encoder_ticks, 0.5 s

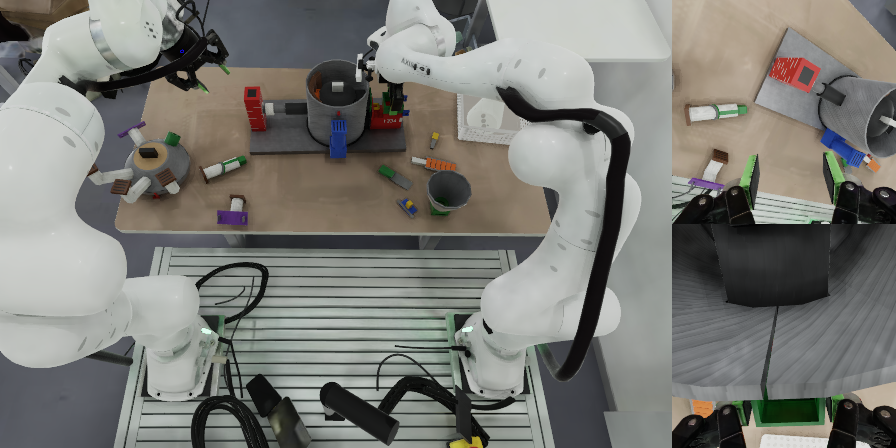R joints -1 27 30 -91 -16 114 -58, 618 -155 99, -1 -2 -100, 100 4 -1, 57. L joints 6 -21 -12 -122 -22 115 -29, 504 288 302, 23 -28 -93, 50 -78 36, 56. Camera -192 25 1009, 43 -2 -91, 0 -100 2
2037,2360,2390,1009,1867,3342,1383,57,2121,1807,1916,656,1795,3362,1716,56

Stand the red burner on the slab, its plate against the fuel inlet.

2038,2361,2389,1009,1867,3344,1384,81,2121,1807,1916,656,1795,3362,1716,56
